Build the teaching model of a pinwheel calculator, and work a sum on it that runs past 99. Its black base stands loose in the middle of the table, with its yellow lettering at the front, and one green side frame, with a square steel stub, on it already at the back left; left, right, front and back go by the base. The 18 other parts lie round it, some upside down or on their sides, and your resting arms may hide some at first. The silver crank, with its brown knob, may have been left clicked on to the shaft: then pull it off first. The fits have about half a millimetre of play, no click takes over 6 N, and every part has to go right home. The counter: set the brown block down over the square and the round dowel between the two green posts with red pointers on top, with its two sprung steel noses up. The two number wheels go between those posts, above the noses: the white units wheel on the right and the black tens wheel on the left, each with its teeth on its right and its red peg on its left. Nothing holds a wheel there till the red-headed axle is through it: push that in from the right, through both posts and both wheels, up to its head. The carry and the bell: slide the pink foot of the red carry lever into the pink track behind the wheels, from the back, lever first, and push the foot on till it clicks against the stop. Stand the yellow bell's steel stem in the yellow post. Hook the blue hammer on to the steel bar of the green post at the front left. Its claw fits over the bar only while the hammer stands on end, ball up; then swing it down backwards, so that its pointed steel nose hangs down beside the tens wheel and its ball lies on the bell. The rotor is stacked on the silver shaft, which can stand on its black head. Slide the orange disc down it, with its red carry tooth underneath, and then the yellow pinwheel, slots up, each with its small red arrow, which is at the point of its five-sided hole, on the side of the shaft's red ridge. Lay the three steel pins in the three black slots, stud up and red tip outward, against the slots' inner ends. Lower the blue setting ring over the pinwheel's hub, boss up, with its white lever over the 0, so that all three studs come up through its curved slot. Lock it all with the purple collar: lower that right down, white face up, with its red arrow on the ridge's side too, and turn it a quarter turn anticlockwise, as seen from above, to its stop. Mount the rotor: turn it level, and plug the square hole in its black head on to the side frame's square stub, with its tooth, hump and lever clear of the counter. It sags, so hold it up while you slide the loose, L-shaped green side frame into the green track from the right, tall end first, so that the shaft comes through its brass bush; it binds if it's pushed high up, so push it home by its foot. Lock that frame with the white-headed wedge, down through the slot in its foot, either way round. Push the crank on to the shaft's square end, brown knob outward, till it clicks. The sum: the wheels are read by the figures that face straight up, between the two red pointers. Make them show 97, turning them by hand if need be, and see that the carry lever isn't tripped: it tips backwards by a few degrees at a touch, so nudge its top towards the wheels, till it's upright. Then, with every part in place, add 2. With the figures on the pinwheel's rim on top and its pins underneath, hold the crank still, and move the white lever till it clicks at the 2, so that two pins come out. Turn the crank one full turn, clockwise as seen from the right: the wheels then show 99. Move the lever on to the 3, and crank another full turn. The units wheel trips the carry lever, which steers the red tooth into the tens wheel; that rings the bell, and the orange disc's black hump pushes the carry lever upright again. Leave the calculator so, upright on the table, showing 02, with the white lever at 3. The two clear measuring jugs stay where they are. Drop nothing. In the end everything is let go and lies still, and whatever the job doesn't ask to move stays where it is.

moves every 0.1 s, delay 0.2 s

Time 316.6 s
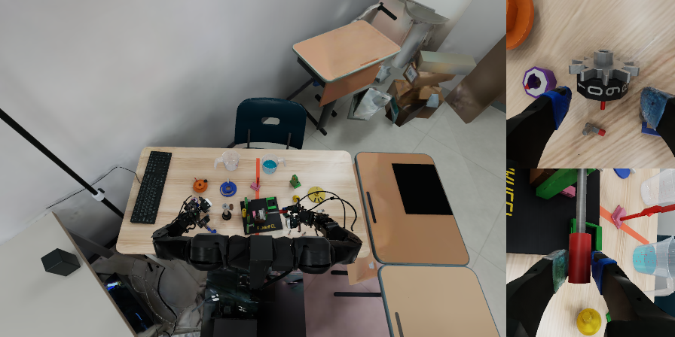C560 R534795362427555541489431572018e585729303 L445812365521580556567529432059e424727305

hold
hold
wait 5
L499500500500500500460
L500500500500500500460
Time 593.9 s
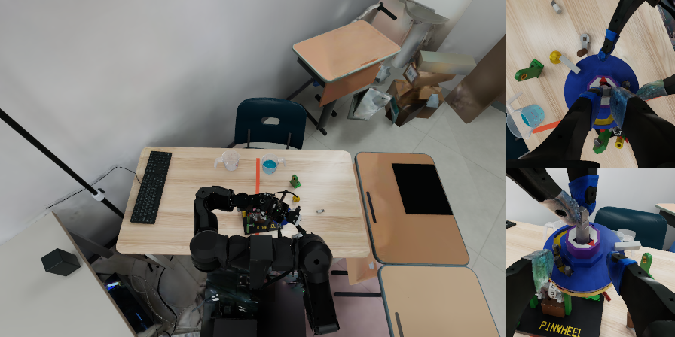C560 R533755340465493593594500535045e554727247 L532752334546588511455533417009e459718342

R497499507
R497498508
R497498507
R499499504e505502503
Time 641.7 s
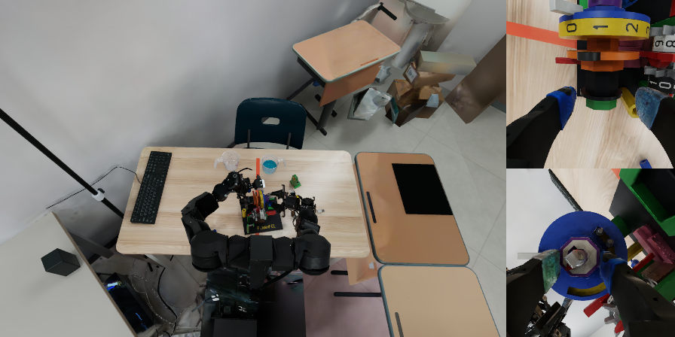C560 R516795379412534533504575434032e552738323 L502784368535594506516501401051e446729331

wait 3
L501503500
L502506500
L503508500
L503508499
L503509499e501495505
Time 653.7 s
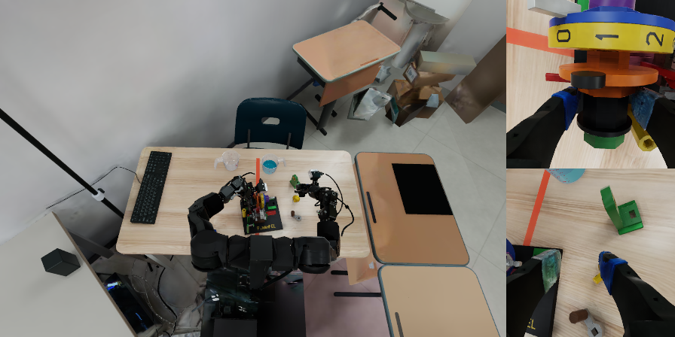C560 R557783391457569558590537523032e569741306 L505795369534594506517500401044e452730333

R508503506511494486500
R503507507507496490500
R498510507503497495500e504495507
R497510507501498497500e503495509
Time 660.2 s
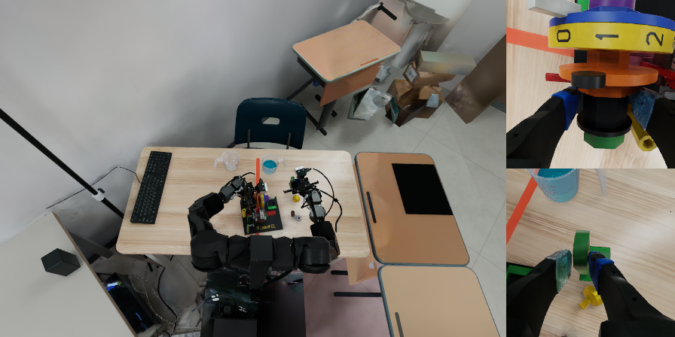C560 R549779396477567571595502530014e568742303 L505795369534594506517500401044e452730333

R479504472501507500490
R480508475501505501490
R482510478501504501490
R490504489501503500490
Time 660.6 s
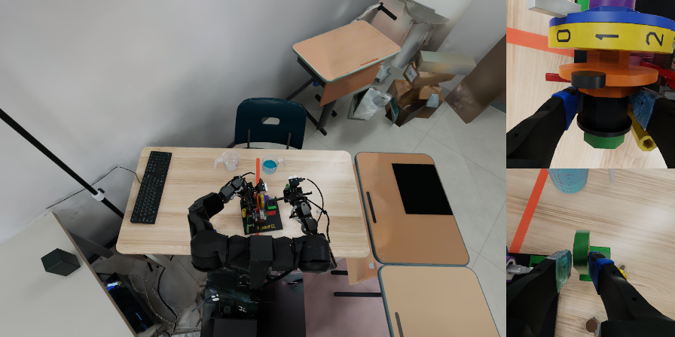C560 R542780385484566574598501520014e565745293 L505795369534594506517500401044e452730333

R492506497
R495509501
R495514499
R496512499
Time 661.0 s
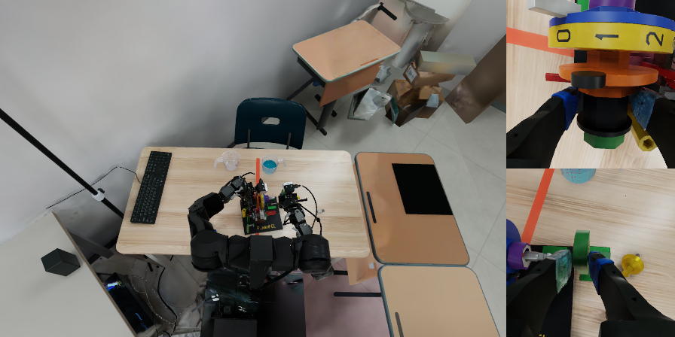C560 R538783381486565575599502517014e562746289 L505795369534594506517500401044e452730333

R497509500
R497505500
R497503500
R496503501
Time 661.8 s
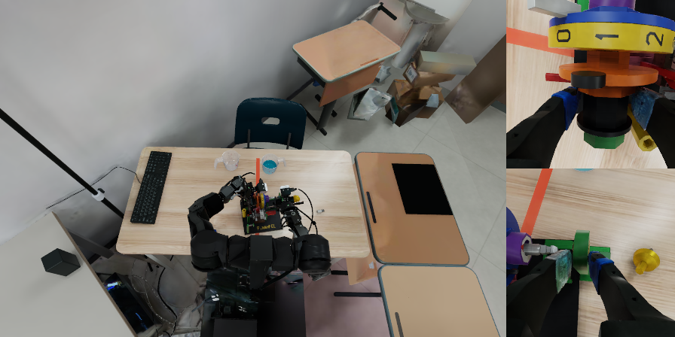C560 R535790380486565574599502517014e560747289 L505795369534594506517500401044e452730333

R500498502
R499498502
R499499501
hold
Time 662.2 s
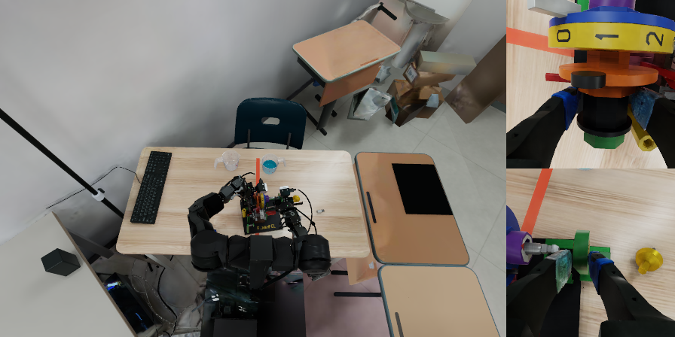C560 R535791380486565574599502517014e559747289 L505795369534594506517500401044e452730333

hold
hold
L501500500500501497490
L501499500501501493490
L502499500500500494490
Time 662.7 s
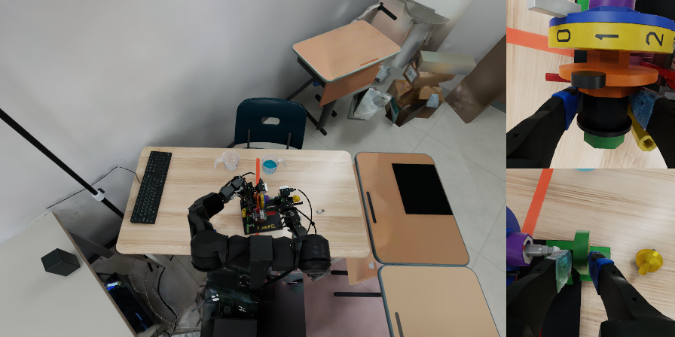C560 R534790380486565575599502517014e559747289 L505795369534594506516501401044e452730333

hold
hold
hold
hold
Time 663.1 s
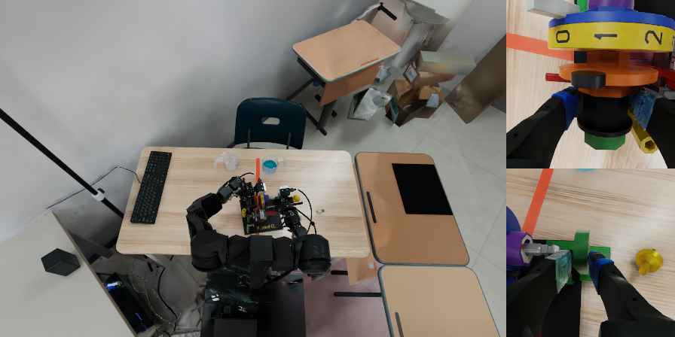C560 R534790380486565575599502517014e559747289 L505794369539592506516500401044e450730332

L500499501500501499490
hold
hold
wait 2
L500500500501499499490
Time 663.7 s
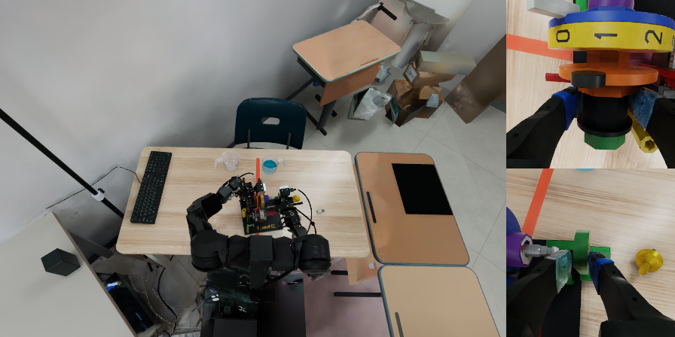C560 R534790380486565575599502517014e559747289 L505794369539592506515500401044e450730332

hold
hold
hold
hold
hold
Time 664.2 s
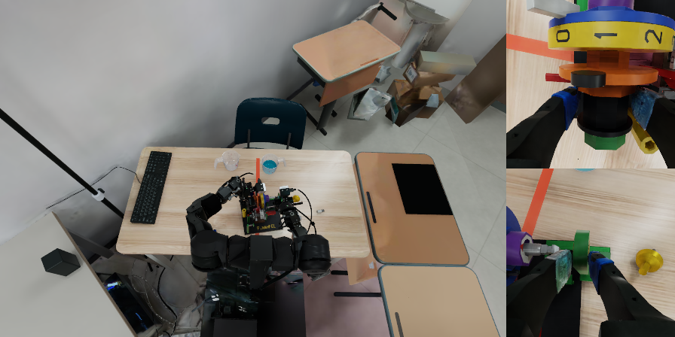C560 R534790380486565575599502517014e559747289 L505794369540591506516500401044e450730332

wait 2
R498501500
R496502500
R496502500
R499502500
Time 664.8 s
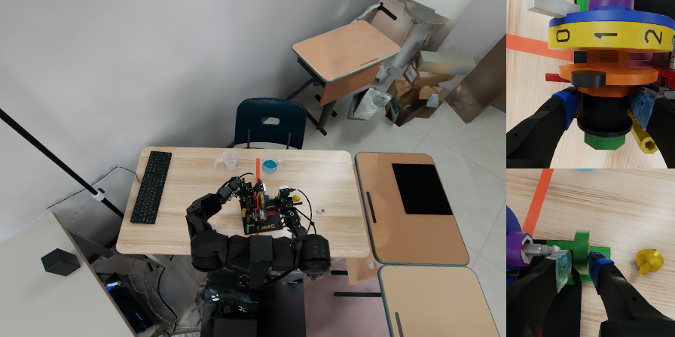C560 R534791380486565575599502517014e559747289 L505794369540591507515501401044e450730332

R500502501
R500502501
R500502500
R500502500
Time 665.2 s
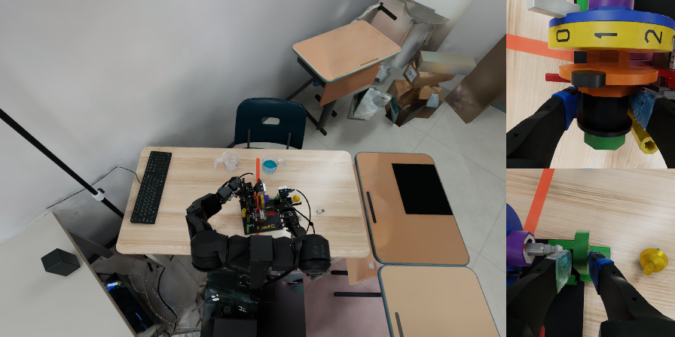C560 R533791380486565575599502516014e558748289 L505794369540591507515501401044e450730332

R500503499
R500504499
R500500500500500500490
hold
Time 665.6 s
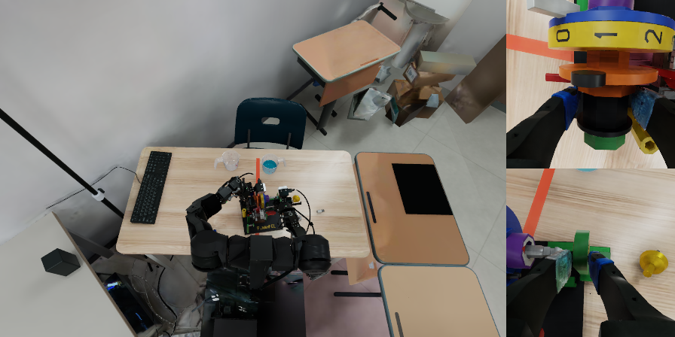C560 R533791381486564576599502516014e558748289 L505794369540591507515501401044e450730332

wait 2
R501501497
R501499496
R499498497
R498498499
R497499499
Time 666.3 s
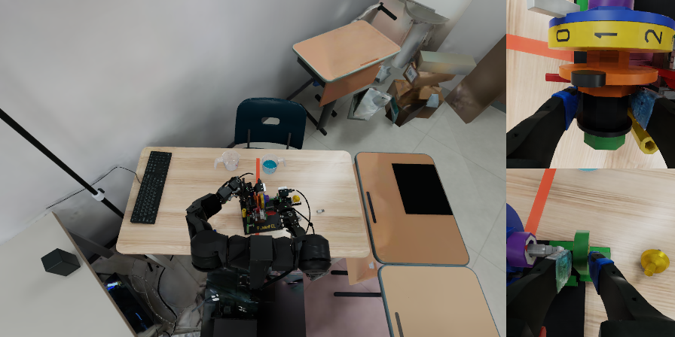C560 R533791380486564576599502516014e558748289 L505794369540591507515501401044e450730332

R496500498
R495499499
R496500499
R496499499
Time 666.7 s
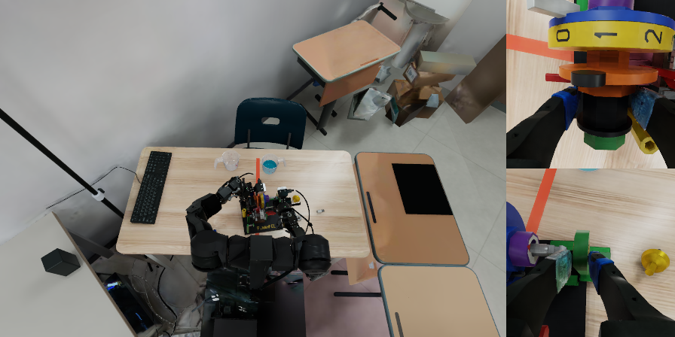C560 R532791380487564576599501516014e558748289 L505794369540591507515501401044e450730332

R496500498
R495500499
R494500498
R495500498
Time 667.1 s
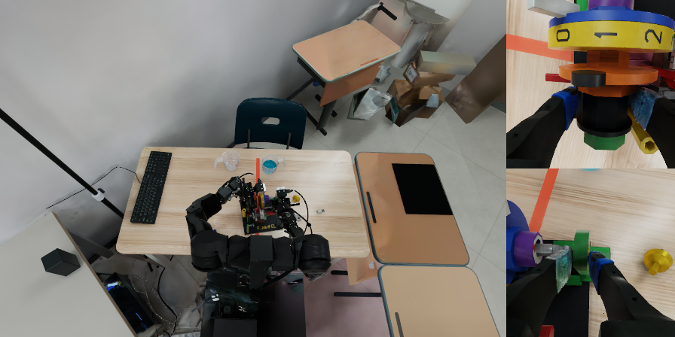C560 R531791380487564576599501516014e557748289 L505794369540591507515501401044e450730332

R496500499
R496500499
R496500498
R496500498
R496500499
R500500500500500500490
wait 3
R502501500
R504501501
R502501500
R501501500
R500501500
R499501500
R497501499
R497501499
R497501499
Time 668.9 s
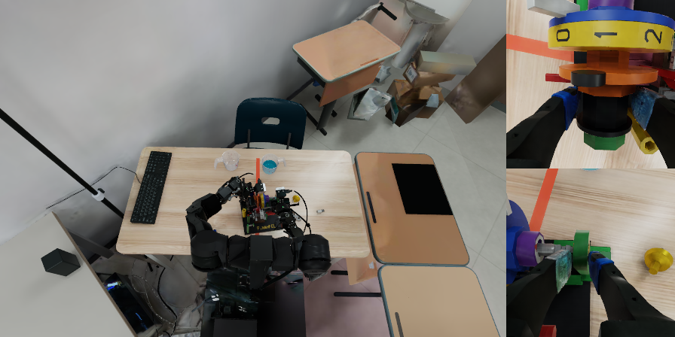C560 R531791379488564576599500515014e557748289 L505794369540591507515501401044e450730332

R496501499
R496501499
R497501499
R497501499
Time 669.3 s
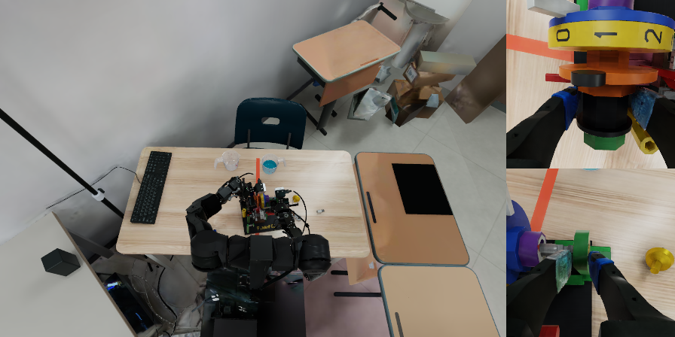C560 R530791379489564576599500514014e556748289 L505794369540591507515501401044e450730332

R497501499
R497501500
R497500500
R498500499
R498501499
R498501500
R500500500
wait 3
R502500501
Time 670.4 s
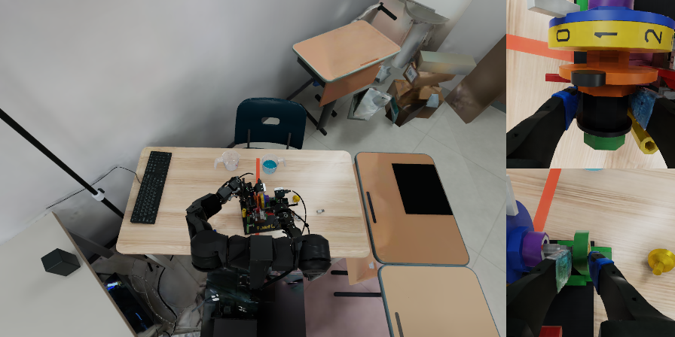C560 R529791379488564576599500515014e556748289 L505794369540591507515501401044e450730332

R503500501
R503500501
R503500501
R503500501
R503500501
R503500501
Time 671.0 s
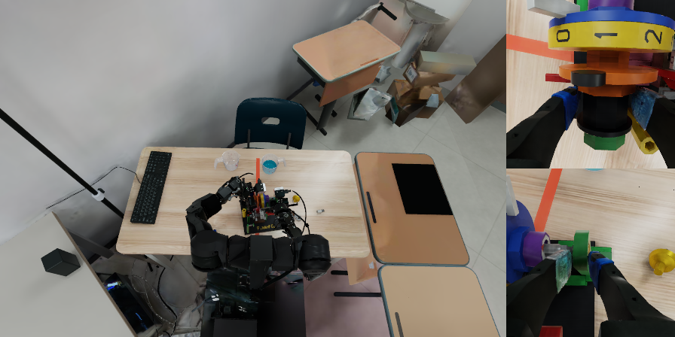C560 R529791379488564576599501516014e556748289 L505794369540591507515501401044e450730332

R503500500
R502500500
hold
hold
hold
R501500500500501499514
R501500501500501499512
R502500501500501499509
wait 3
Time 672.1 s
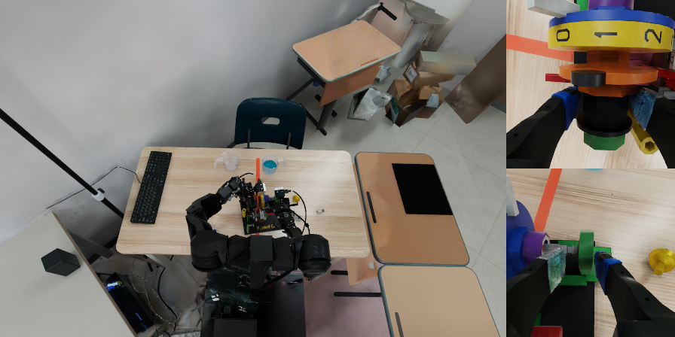C560 R530791379488564576599501515024e556748289 L505794369540591507516500401044e450730332

hold
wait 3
L499499500500500498490
L498499500500500496490
L498499500
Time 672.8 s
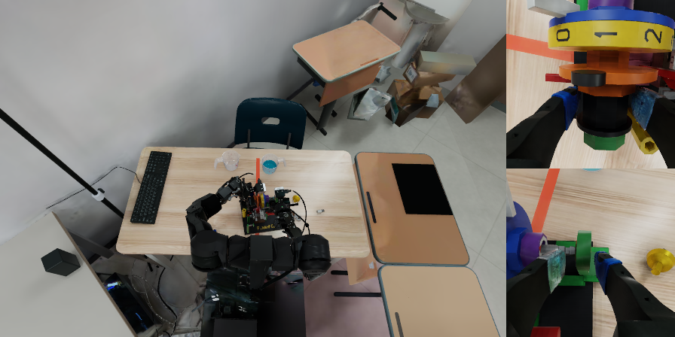C560 R530791380489564576599500515025e556748289 L505794369540591507516500401044e450730332

hold
hold
hold
R501493489
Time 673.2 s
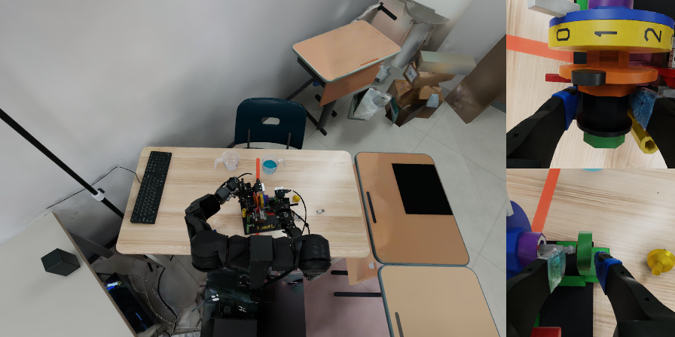C560 R530791380489564576599500515025e556748289 L505794369543590507516500401044e449731331

R503485480500500501500
R503488485
R503495496
R503499501
R504500500
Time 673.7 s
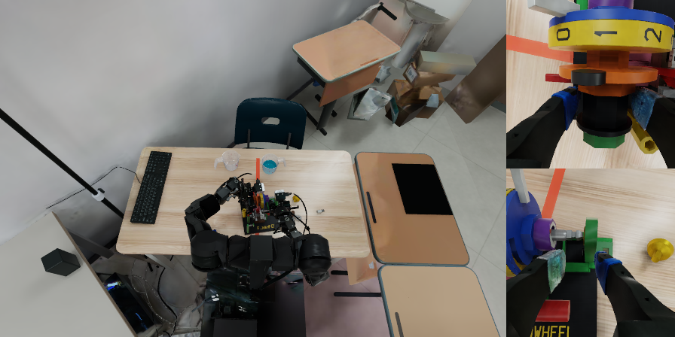C560 R529788374487564575599501516025e558747284 L505794369543590507516500401044e449731331

R504500500
R504500500
R502499500
hold
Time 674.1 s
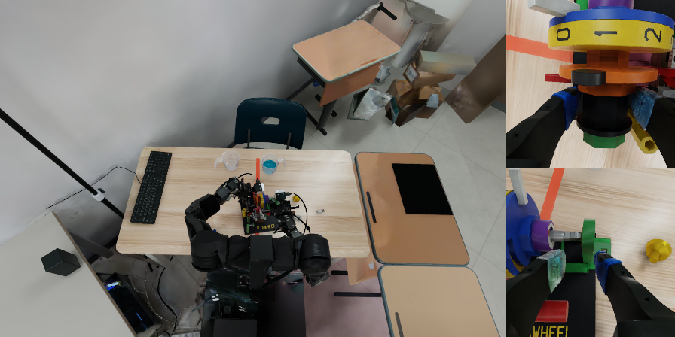C560 R530788375488564576599501515025e558747284 L505794369543590507516500401044e449731331

hold
hold
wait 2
R504492492497499501475
R509484484494498502475
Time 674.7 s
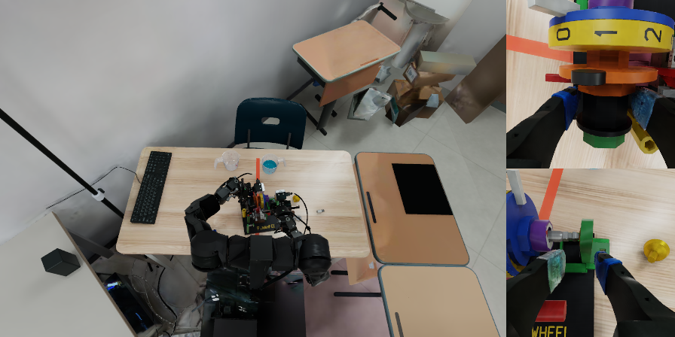C560 R530787375488564576599501515025e558747284 L505794369543590507516500401044e449731331

R513489497490497504488
R513498512487496506500
R517502522486496506500
R518506521484496506500
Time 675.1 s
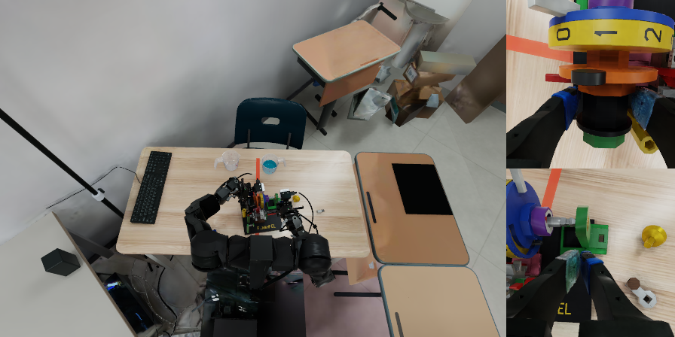C560 R534784372482572567598508518000e562746285 L505794369543590507516500401044e449731331

R518510521484497505500
R518513521484497505500
R513524514487498504500
R511532510492499502500
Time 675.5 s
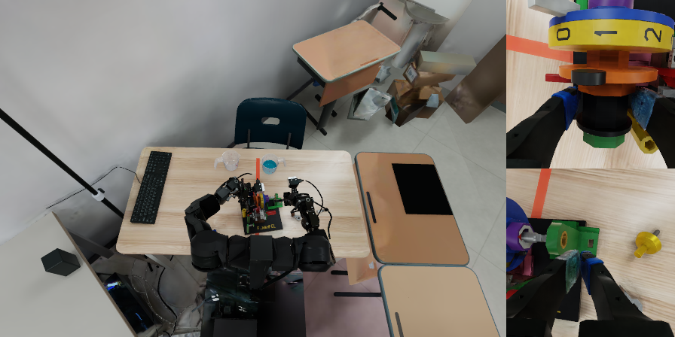C560 R539786379473582551596520520000e565745298 L505794369543590507516500401044e449731331

R505534504493499502500
R499520502495499502500
R497515501
R495516501
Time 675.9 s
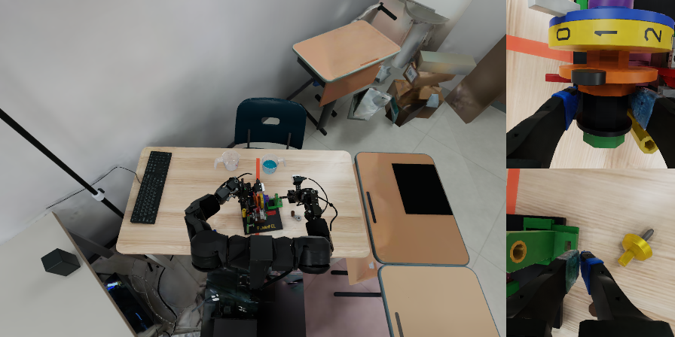C560 R545798383469587538595526519000e564743308 L505794369543590507516500401044e449731331

R495517499
R497514499
R497510501
R496509500
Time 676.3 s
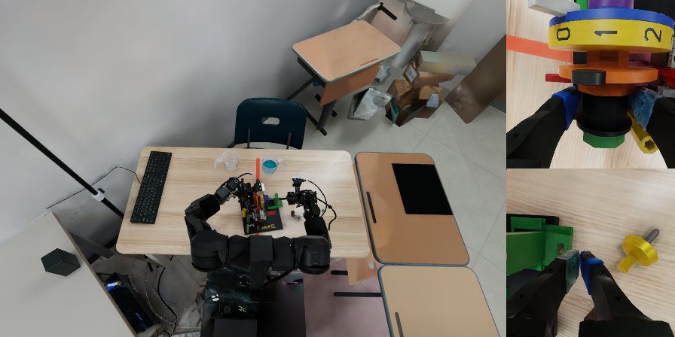C560 R545804384468587537595527518000e562742310 L505794369543590507516500401044e449731331

R495508500
R496508500
R496508500
R496506501
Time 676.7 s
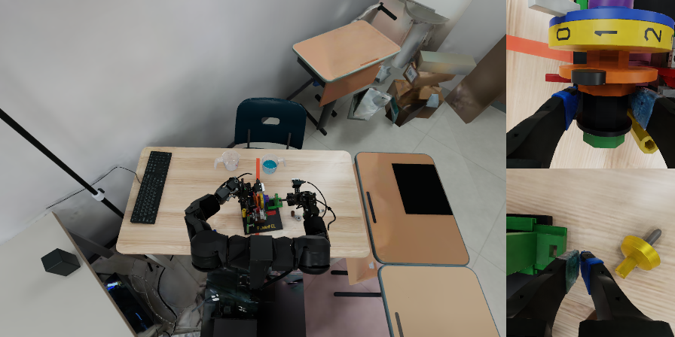C560 R545808384468587537595527518000e562742312 L505794369543590507516500401044e449731331

R495503501
R496501501
R496500501
R496500500
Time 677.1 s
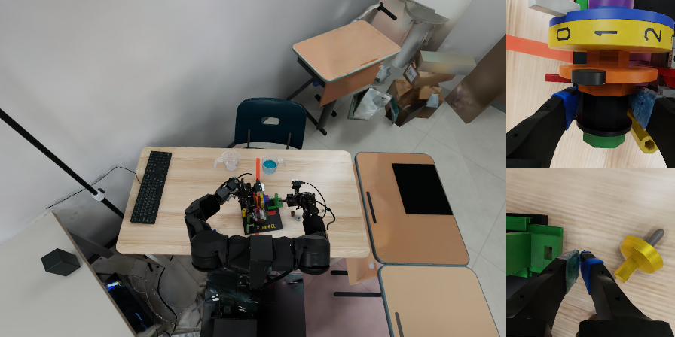C560 R545810384468587537595527518000e561742313 L505794369543590507516500401044e449731331

R495500501
R496500501
R497499501
hold
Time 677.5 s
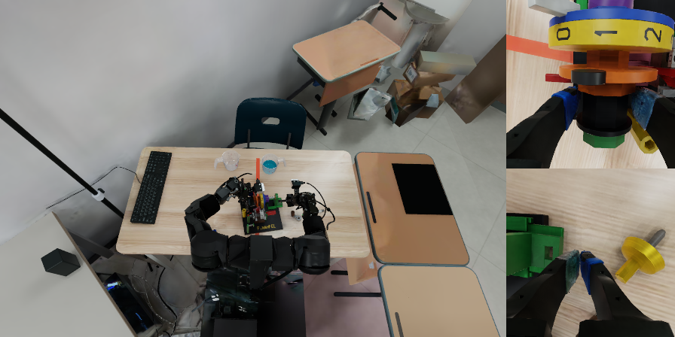C560 R544810384468587537594527518000e561742313 L505794369543590507516500401044e449731331

hold
R497502499
R494503499
R493504498
R494505498
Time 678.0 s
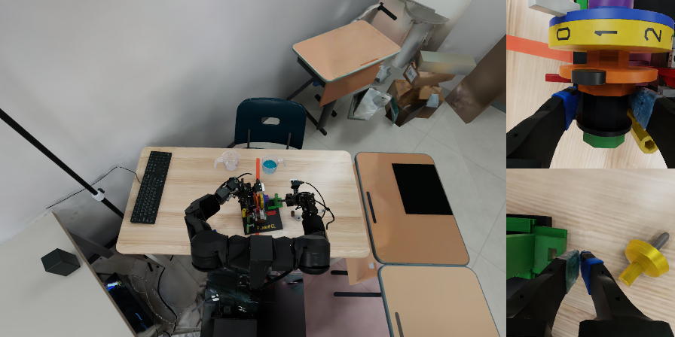C560 R544810384467587537594527519000e560742313 L505794369543590507516500401044e449731331

R495506498
R495506497
R495505498
R493505497
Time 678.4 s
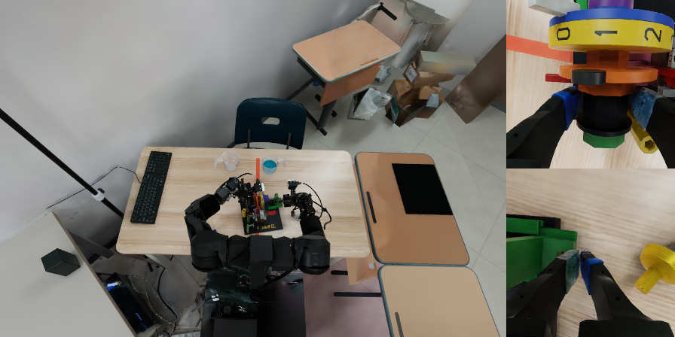C560 R541811384467587537594527520000e559743313 L505794369543590507516500401044e449731331

R494504497
R495502498
R494501497
R492501497
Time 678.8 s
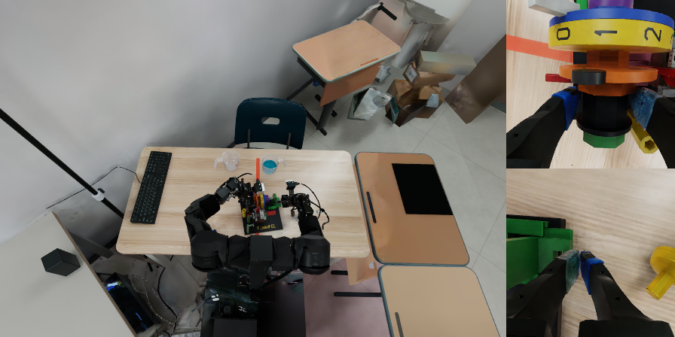C560 R539812383467587537594527520000e558743313 L505794369543590507516500401044e449731331

R492500498
R491499497
R492499497
R492500497
